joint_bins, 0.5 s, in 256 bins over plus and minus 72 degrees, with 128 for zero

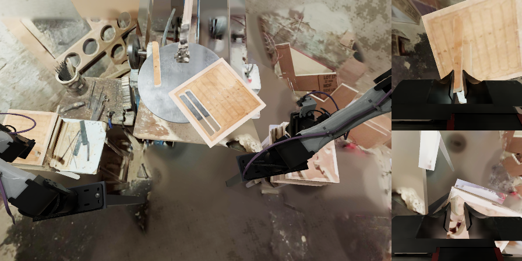R joints -70 145 40 20 -37 -71, 149 -512 -206, 58 13 -80, 7 -99 -11, 34. L joints 42 148 48 49 -15 -11, 257 593 -199, 27 59 -76, 86 -50 -8, 21. Camera -64 -56 702, 29 -6 -96, -18 -98 0

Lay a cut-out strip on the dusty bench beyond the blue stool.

128 128 128 128 128 128 0 128 128 128 128 128 128 0
